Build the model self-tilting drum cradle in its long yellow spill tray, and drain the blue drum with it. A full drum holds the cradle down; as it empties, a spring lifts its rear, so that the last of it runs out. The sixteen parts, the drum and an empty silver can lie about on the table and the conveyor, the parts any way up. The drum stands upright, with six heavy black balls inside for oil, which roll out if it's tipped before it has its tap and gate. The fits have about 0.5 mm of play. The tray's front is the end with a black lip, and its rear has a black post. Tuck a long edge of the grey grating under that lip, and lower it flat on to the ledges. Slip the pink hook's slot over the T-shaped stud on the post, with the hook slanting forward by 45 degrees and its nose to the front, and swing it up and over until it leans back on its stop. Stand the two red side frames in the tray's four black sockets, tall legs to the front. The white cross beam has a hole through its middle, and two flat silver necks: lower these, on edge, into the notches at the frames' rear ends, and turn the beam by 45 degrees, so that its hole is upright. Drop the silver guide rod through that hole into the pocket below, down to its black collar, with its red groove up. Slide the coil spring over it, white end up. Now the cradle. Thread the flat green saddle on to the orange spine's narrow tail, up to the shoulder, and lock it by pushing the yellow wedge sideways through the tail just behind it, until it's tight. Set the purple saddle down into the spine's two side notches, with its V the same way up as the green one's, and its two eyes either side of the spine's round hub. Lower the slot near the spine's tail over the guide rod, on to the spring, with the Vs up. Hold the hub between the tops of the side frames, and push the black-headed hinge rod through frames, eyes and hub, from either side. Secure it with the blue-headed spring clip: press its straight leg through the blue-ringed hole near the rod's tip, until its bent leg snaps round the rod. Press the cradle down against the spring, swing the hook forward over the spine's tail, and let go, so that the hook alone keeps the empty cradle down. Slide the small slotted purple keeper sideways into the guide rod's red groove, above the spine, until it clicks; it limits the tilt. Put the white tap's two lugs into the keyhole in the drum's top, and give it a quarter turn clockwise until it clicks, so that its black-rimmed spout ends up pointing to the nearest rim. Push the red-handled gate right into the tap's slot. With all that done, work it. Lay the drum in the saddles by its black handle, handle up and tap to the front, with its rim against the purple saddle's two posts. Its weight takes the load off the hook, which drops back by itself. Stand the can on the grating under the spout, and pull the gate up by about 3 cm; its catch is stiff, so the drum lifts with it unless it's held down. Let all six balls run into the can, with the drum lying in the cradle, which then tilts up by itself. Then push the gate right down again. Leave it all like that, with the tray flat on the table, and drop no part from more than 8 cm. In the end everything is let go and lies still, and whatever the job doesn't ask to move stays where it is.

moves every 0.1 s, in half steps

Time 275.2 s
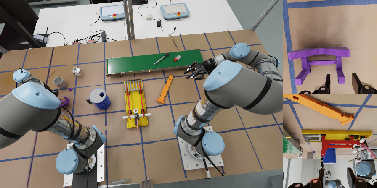C565 R569699376412542479523499403038 L337735355499600500401499490038

L500494500
hold
hold
hold
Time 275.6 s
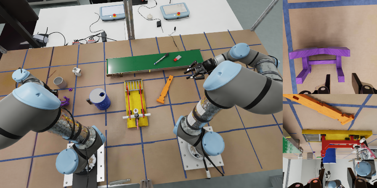C565 R569699376412542479523499403038 L337734355499600500401499489038

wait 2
L499496510500496500500
L494480533500488498500
L491456569501474494500
L491430606499460492500
L495406636499448490500
